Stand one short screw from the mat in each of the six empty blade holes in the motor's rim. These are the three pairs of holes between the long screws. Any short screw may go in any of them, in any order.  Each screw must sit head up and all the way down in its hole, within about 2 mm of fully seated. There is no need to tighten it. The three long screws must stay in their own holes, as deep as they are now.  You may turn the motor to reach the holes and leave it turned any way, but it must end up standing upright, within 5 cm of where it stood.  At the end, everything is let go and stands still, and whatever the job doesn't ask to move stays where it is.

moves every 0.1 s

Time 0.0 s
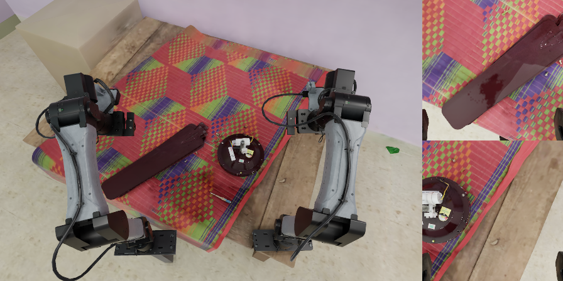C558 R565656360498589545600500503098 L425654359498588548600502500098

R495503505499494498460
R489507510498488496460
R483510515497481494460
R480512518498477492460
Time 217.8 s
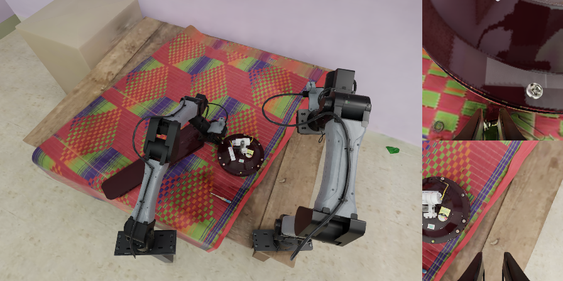C558 R565657361498589545600501503017 L505732392562574476464500407014

L474455540508479501500
L467448540507474501500
L466450532504472501500
L476461504501478504500
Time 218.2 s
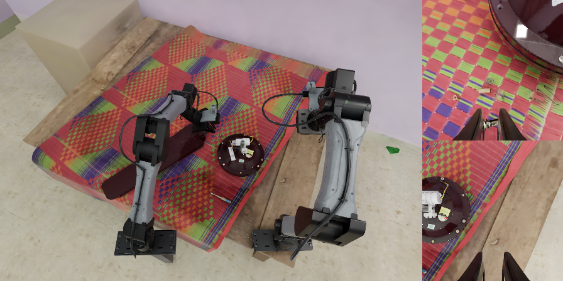C558 R565657361498589545600501503017 L497720401566575496486507401014

L485470481499484508500
L489478482499490507500
L488481480501491509500
L484486475502491511500
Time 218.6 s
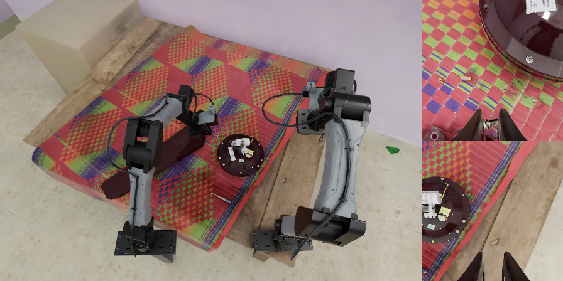C558 R565657361498589545600501503017 L493717393561579499497501400014

L483487477502492510500
L484490478505492511500
L484497475506492513500
L485500476504493513500
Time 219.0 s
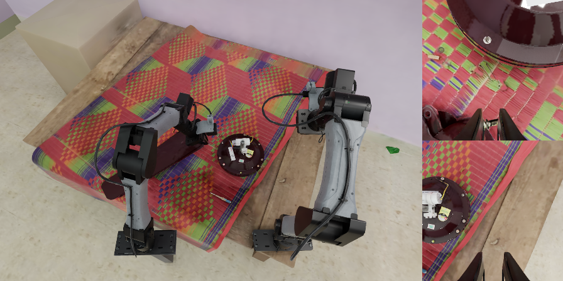C558 R565657361498589545600501503017 L489717382552585502503501400014

L490508486503494511500
L492514495503494508500
L493519496501494507500
L494516496500495507500
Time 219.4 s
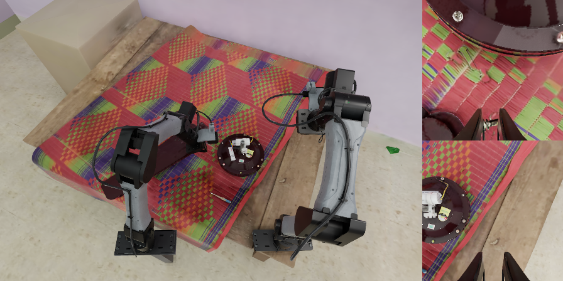C558 R565657361498589545600501503017 L488723378546589504507501400014

L495512498501496506500
L496511500501497505500
L496511500501498504500
L497510501501498503500
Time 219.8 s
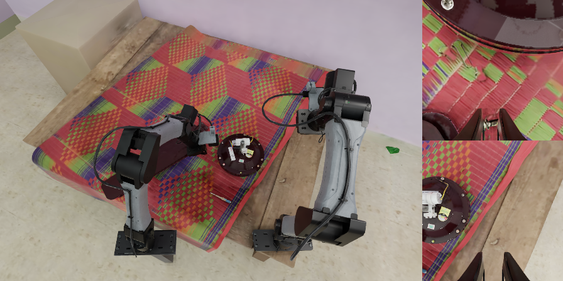C558 R565657361498589545600501503017 L488726377544590506509502400014

L497512500500498503500
L497513500500498504500
L497514499499499504500
L497513499499499504500
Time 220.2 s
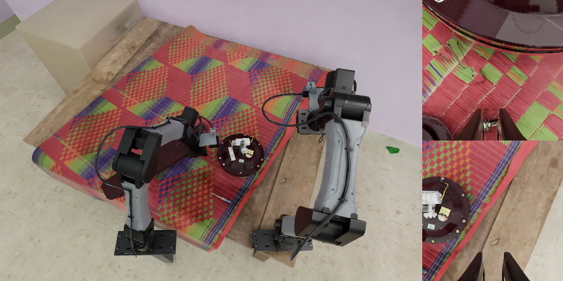C558 R565657361498589545600501503017 L488729377544590505510501401014

L497510500500499503500
L497507501500499503500
L497506501500499503500
L497505502500499503500
L497505502500499503500
L497505502500500503500
L497505502501500503500
L497504502501500503500
L497504502501500503500
L497504502501500503500
L497504502
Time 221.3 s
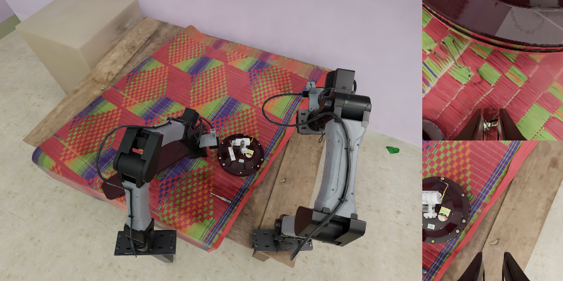C558 R565657361498589545600501503017 L488730376543590505511501401014

L496504502
L497504502
L498503502
L499502501
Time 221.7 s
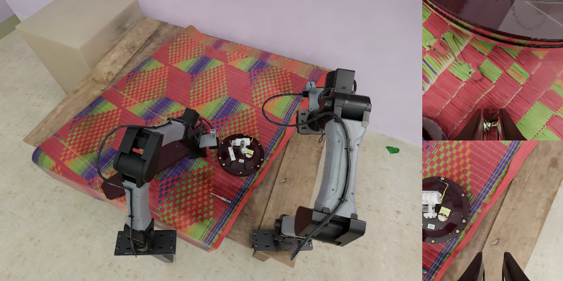C558 R565657361498589545600501503017 L488731376542591506511501401014

L499501501
L499501501
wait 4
L500503501
L500504501
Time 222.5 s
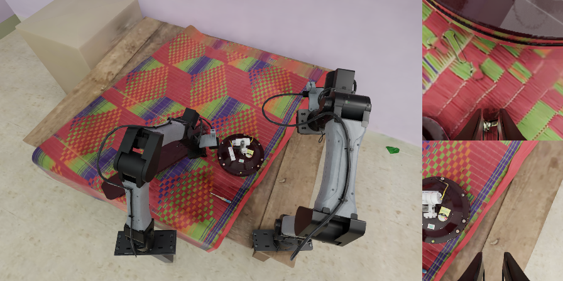C558 R565657361498589545600501503017 L488731377541591506511502401014

L500504500
L500502499
hold
hold
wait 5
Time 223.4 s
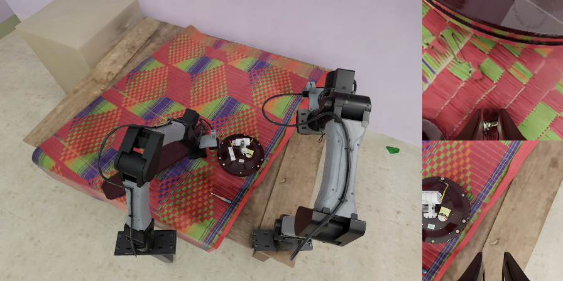C558 R565657361498589545600501503017 L488732377541591506511501401014

L500500500500500500514
L500500500500500500509
hold
hold
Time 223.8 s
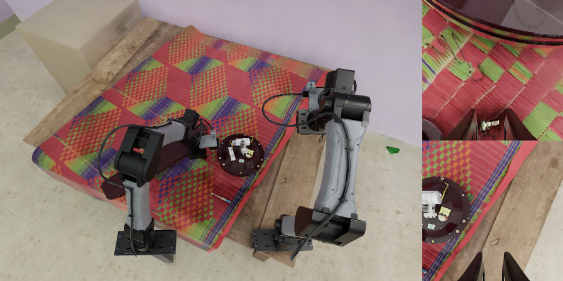C558 R565657361498589545600501503017 L488732377541591506511501401023

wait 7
L500484504503498499500
L500468508507497498500
L498463509504490499500
L496459509501483500500
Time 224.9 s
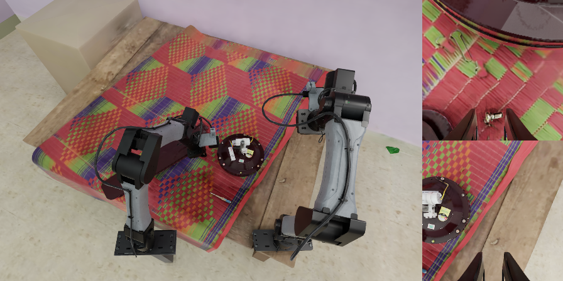C558 R565657361498589545600501503017 L487728377540591508515502401023

L495465510497477502500
L497468514496475502500
L499468517496474502500
L500468517496473502500
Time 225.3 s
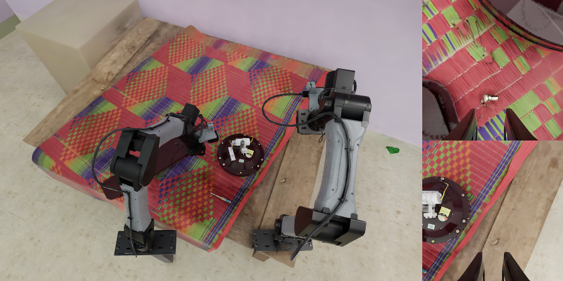C558 R565657361498589545600501503017 L485724376533594507536494407023

L501471517496473503500
L501474516495473504500
L501478515494473504500
L501483514493473505500
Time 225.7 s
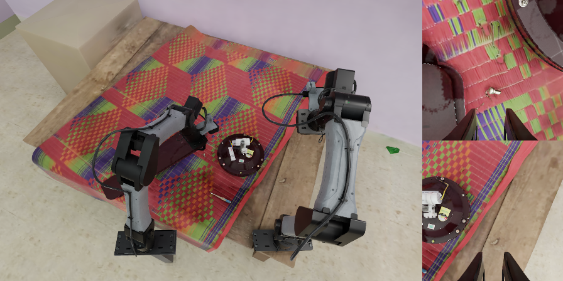C558 R565657361498589545600501503017 L485718378527596506558489419023

L500488512492472505500
L501488512493472505500
L500487512494472505500
L500487512494472505500
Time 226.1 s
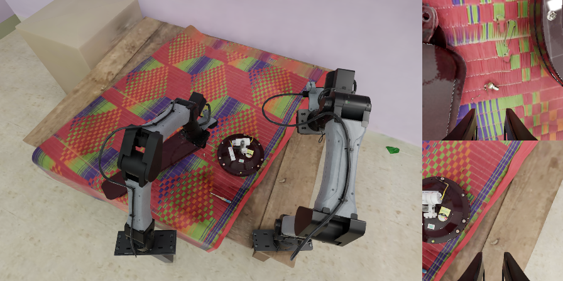C558 R565657361498589545600501503017 L485716379519598501577485437023

L500487512494472505500
L500488512494472506500
L500489511494472506500
L500490510494472506500
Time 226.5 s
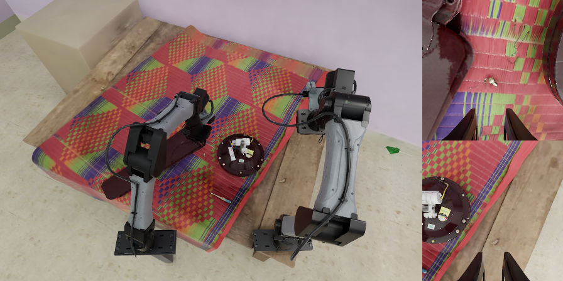C558 R565657361498589545600501503017 L485714379513599494591486460023

L500494508494472506500
L501498508495473506500
L501505505495473507500
L501510503495473508500
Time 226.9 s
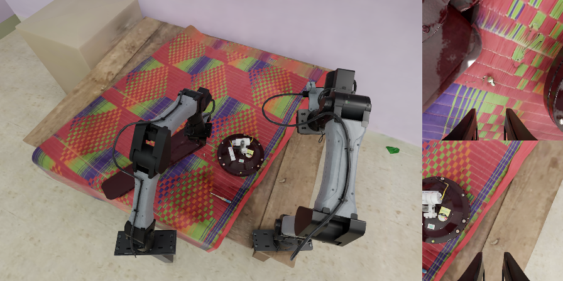C558 R565657361498589545600501503017 L485716379509599488598489485023

L501514501495475508500
L501514502497478507500
L501512502498482506500
L501509503499485505500
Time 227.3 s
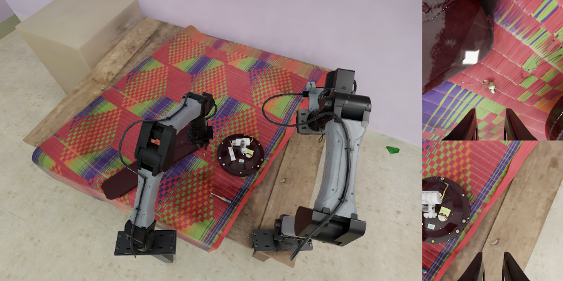C558 R565657361498589545600501503017 L486722378505598483600495505023

L500506503500489504500
L499505503500492504500
L499505503500493504500
L499507502500494504500
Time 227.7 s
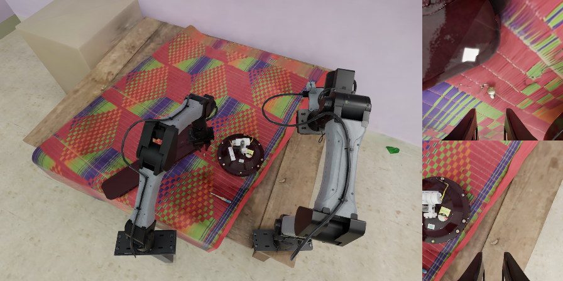C558 R565657361498589545600501503017 L487724377504598481599498512023

L500508502501494504500
L499507502501494503500
L498507500500494503500
L496505500499496503500
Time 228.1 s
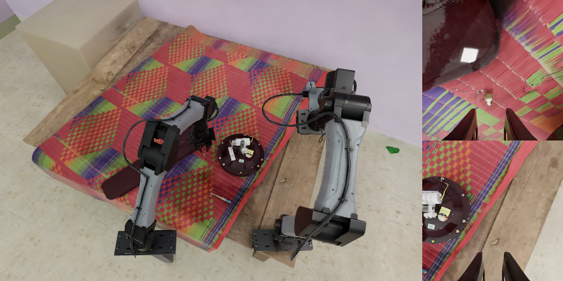C558 R565657361498589545600501503017 L487726377504598482599499516023

L497504500499497503500
L497502501500498503500
L498501502501498502500
L498500503
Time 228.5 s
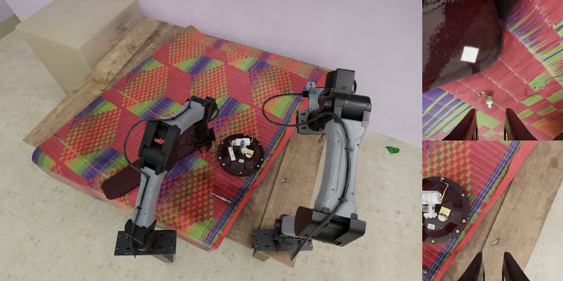C558 R565657361498589545600501503017 L487727377503598481599500517023

L497500502
L497500502
L497500501
L497500501
L497500501
L497499501
L497499502
L498499502
L498499502
L498499502
L498499502
L498499502
L498499502
L498499502
L499499502
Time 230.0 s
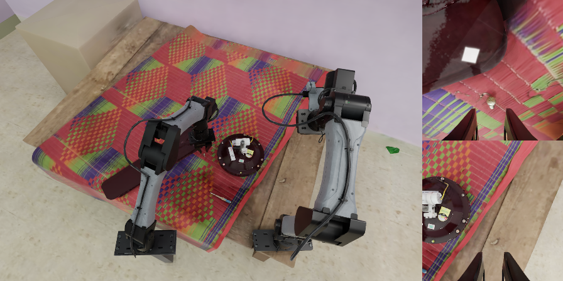C558 R565657361498589545600501503017 L487727377502598482598501518023

hold
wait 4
L501502501
L501504501
L501507499
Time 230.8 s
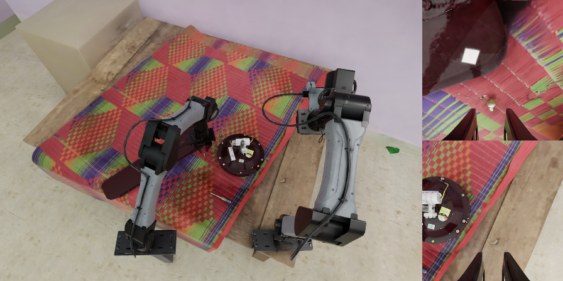C558 R565657361498589545600501503017 L487727378502599483598501519023

L500509498
L499511496
L498512494497500501500
L498512494497500501500
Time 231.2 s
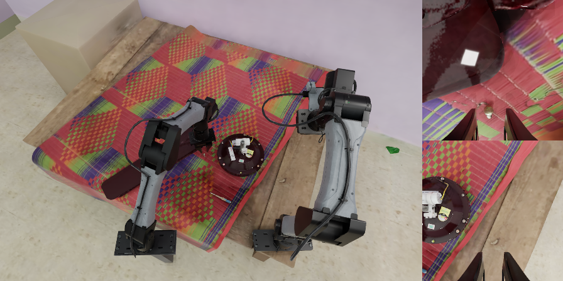C558 R565657361498589545600501503017 L487729379503599484598501519023

L499511494
L499511495
L499510495
L499509494
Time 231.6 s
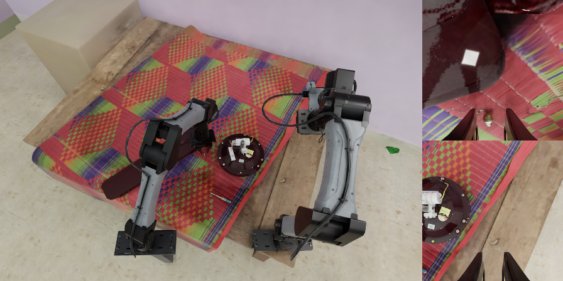C558 R565657361498589545600501503017 L487730379503599483598501519023

L499507494
L499506495
L499506495
L499505495
L499505495
L499505495
L499505495
L499505495
L499505495
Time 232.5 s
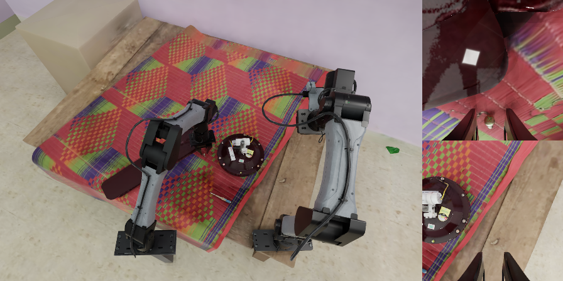C558 R565657361498589545600501503017 L487731378502598483598501519023

L499504496
L500503497
L500501498
L500501498
L500501499499500500495
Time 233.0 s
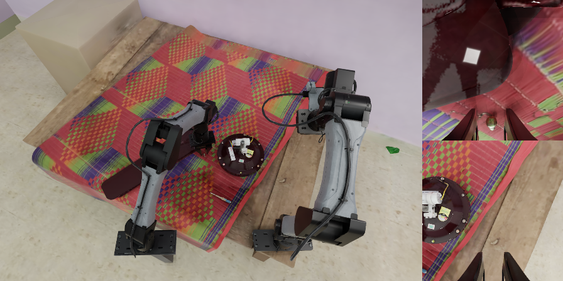C558 R565657361498589545600501503017 L487732378502598482598501519022

L500501500499500500495
L500501501500500500490
L499501501500500501491
L499501501500500501493
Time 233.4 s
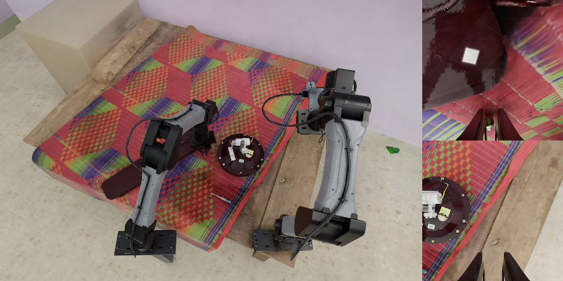C558 R565657361498589545600501503017 L487732378503598482598501519009

L498501501500500501495
L498501501500500501495
L498501501500500501495
L498501501500500501495
L498501501500500501495
L498501501500500501505
L498501501
L498501501
L498501501
L498501501
L498500501
L498501501
L498501501
L498501501
hold
L498501501
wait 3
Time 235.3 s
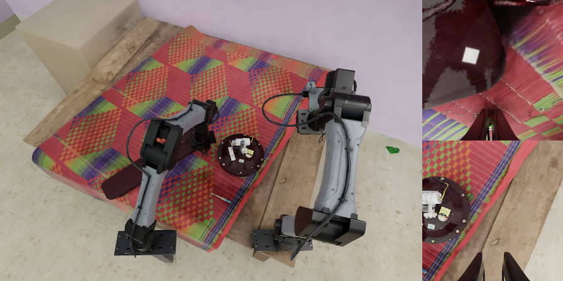C558 R565657361498589545600501503017 L487732378503598482598501519007

L502484505504501498500
L505469509509501495500
L513461514513506490500
L520454517516510485500
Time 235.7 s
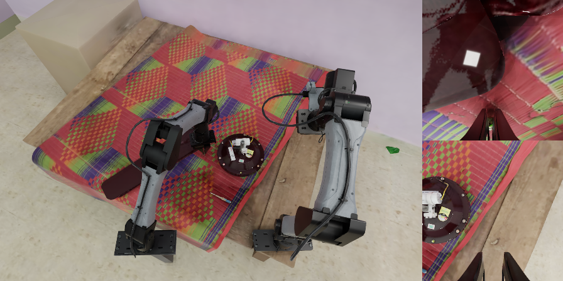C558 R565657361498589545600501503017 L488730380503599486599499517007

L525452518517515481500
L527455514516518480500
L527461510515520480500
L527463508514521480500
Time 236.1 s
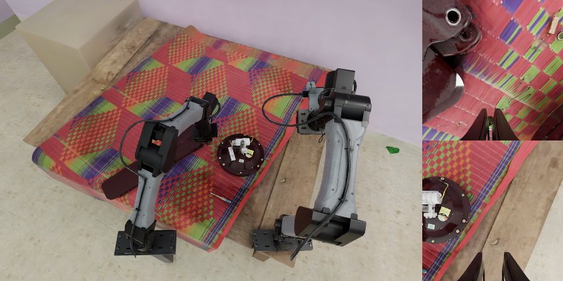C558 R565657361498589545600501503017 L493725387514599501599486500007

L526461509515521480500
L526459510516521479500
L526457510517521480500
L525456509517521480500
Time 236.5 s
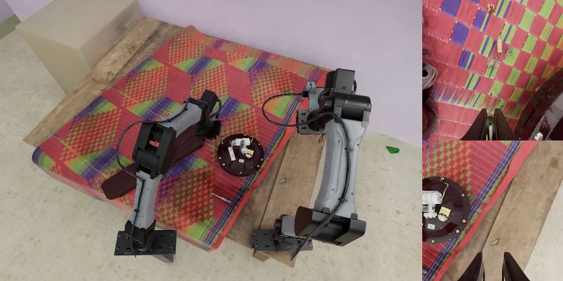C558 R565657361498589545600501503017 L499722392528595511594475479007

L522457509517522481500
L521457509518522482500
L520458508519522483500
L521457505519523484500
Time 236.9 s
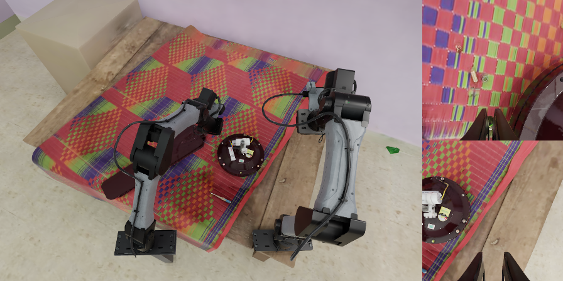C558 R565657361498589545600501503017 L504719397541589519586470458007

L522458502519523484500
L522458502520523485500
L522459499519524485500
L522459497520524485500
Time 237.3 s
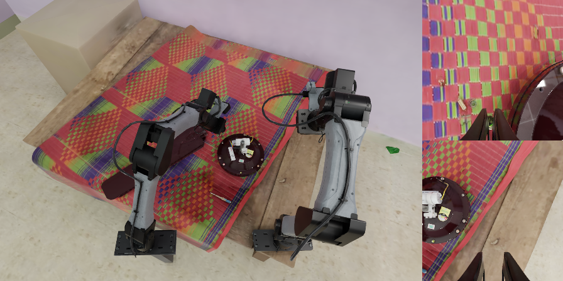C558 R565657361498589545600501503017 L509717400552582525573472438007

L524459494520525485500
L524460491519525485500
L524459489520525485500
L524460487520525484500
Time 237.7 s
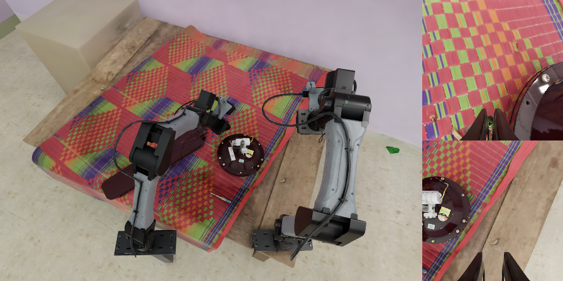C558 R565657361498589545600501503017 L514716401563573526557479421007

L522463485519525484500
L521463485519526484500
L520467484519526483500
L518473482519527483500
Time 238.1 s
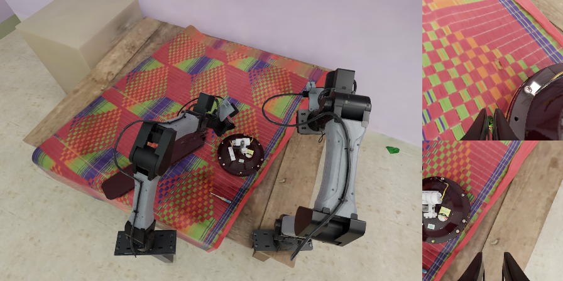C558 R565657361498589545600501503017 L519714401574562526541488410007

L513482481515524485500
L509488481511522486500
L506493483508519488500
L504495484506516489500
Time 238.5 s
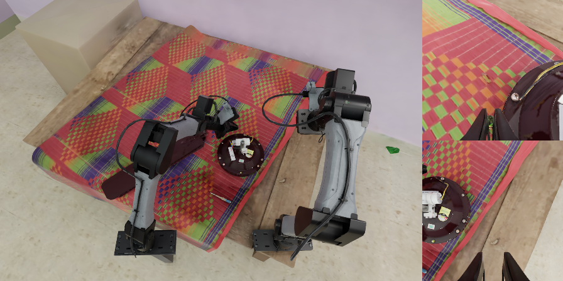C558 R565657361498589545600501503017 L522714399584551519523499403007

L503493485506515489500
L503492485506514489500
L502492485505513490500
L501490486503511492500
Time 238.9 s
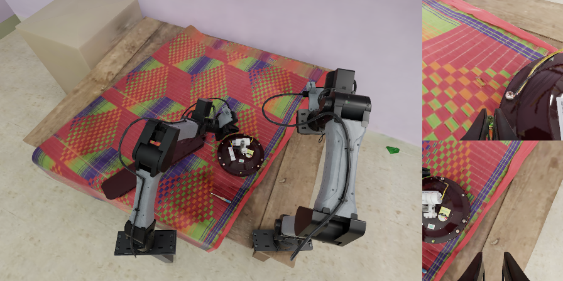C558 R565657361498589545600501503017 L523716397588546515515503401007

L501487488501509493500
L500485490501507494500
L500485491501506494500
L500485492501506494500
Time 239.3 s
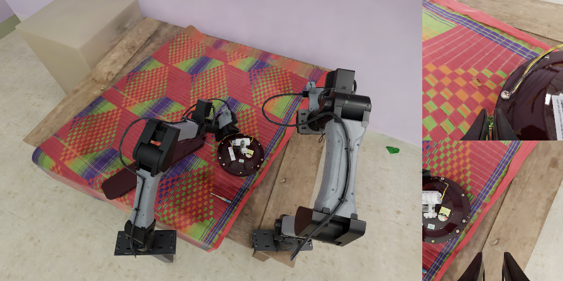C558 R565657361498589545600501503017 L523716397588545513513503401007

L500485492501506494500
L500485492501506494500
L500485492501506494500
L500485492501506494500
L500486492501506494500
L500486492501505495500
L500486492501505495500
L499486492501505495500
L500485492501505495500
L500485492501505495500
L499485493501505495500
L500485492501505495500
L500485492501505495500
L500485492501505495500
L500485492501505495500
L499485493501505495500
L500485493501505495500
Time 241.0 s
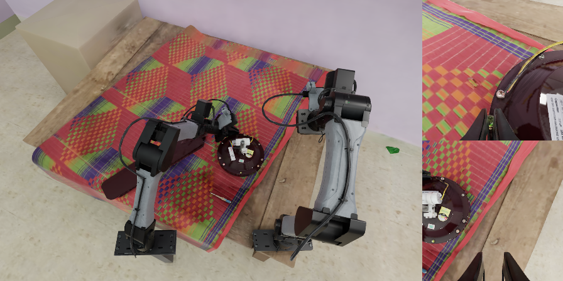C558 R565657361498589545600501503017 L523716396589544511512502401007

L500485496502504495500
L501486496502503496500
L501486496502503496500
L500487497501503497500
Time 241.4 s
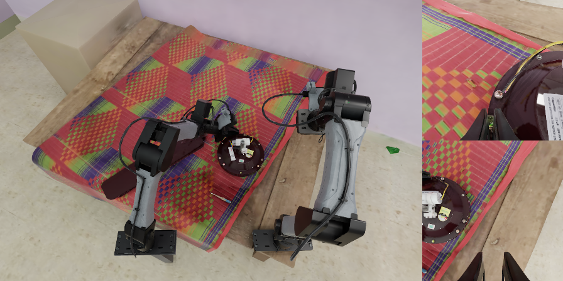C558 R565657361498589545600501503017 L523716395589544511511502401007

L501486497502503497500
L501486497502503497500
L501485498502502496500
L501485498502502496500
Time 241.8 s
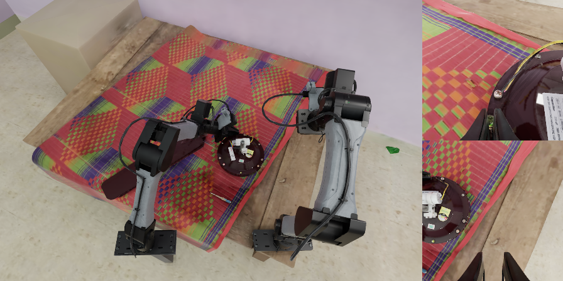C558 R565657361498589545600501503017 L523716395589543510510502401007

L500486498501502497500
L500487497501502497500
L500486497501502497500
L501486498501502497500
L501486498501502497500
L501486498501502497500
L501486498501502497500
L501486498501502497500
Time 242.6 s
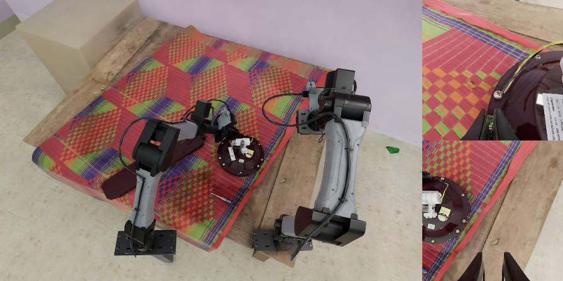C558 R565657361498589545600501503017 L523716395590543510510502401007

L500486498501502497500
L500487499501501497500
L500488500
L500489500
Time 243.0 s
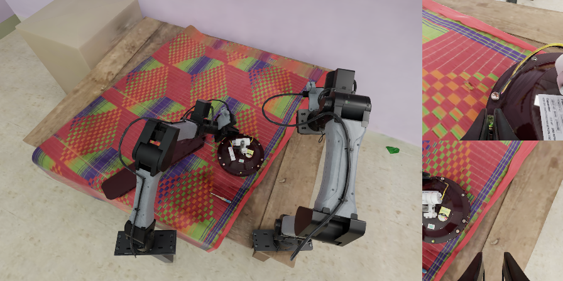C558 R565657361498589545600501503017 L523716395590542509509502400007

L500489500
L500489500
L500489500
L500491500
L500492501
L500493501
L500494500
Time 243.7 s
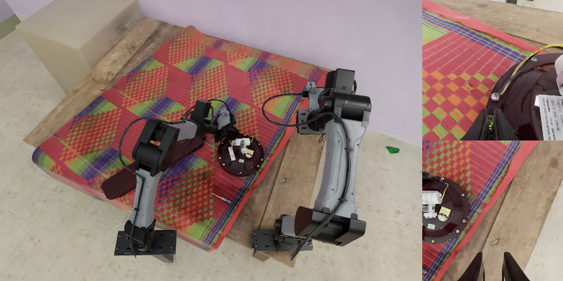C558 R565657361498589545600501503017 L523715395591541509509502400007

L500496500
L499497500
L500497500
L500499500
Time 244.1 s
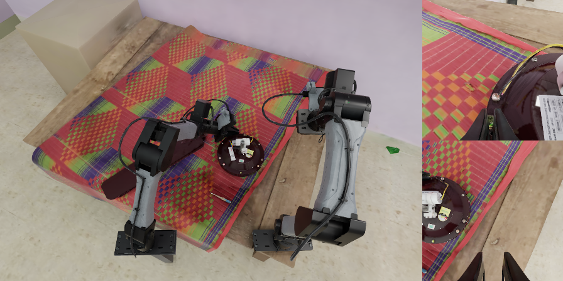C558 R565657361498589545600501503017 L523715395591541509509503400007

L500500500
hold
L499502499
L499503499
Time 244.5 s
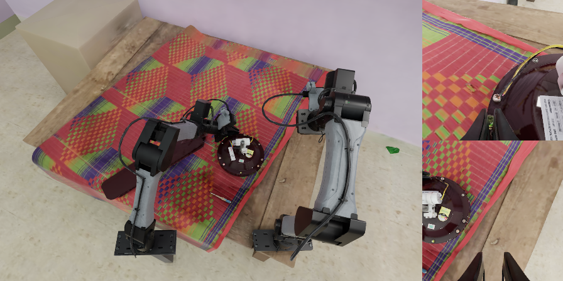C558 R565657361498589545600501503017 L523715395591541509509504400007

L499504499
L500504499
L500504499
L500504499
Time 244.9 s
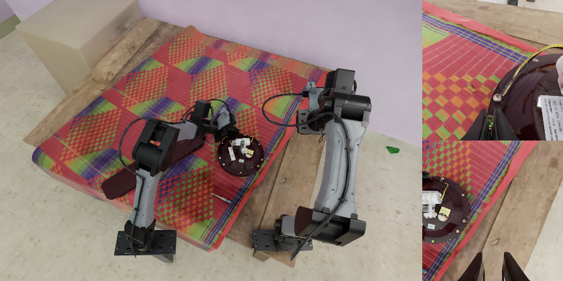C558 R565657361498589545600501503017 L523715395591540510509504400007

L499504499
L499504499
L499504499
L500504499
L500504499
L500504499
L500504499
L500504499
L500504499
L499504499
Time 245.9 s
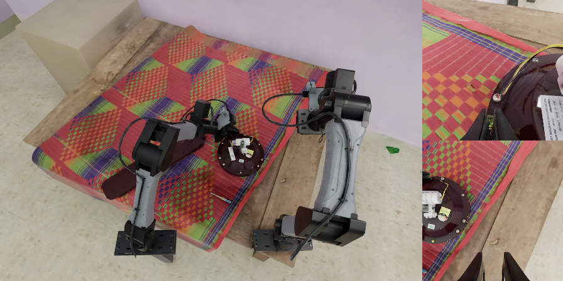C558 R565657361498589545600501503017 L523715395591540510509504400007

L500504499
L500504499
L500503500
L500503500
L500503500
L500503500
L500503500
L500503500
L500503500
L500502500
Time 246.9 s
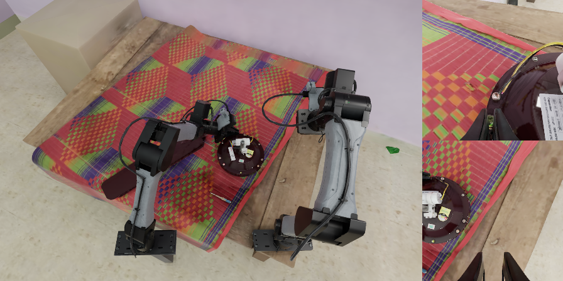C558 R565657361498589545600501503017 L523716395591540510509503400007

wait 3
L500501500
L500503500
L500504499
L500505499
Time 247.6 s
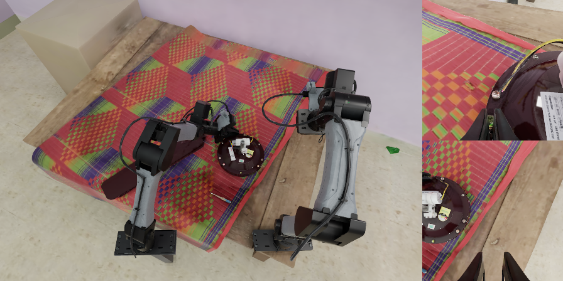C558 R565657361498589545600501503017 L523717395591540510509503400007

L500504499
L499505499
L499505499
L499505499
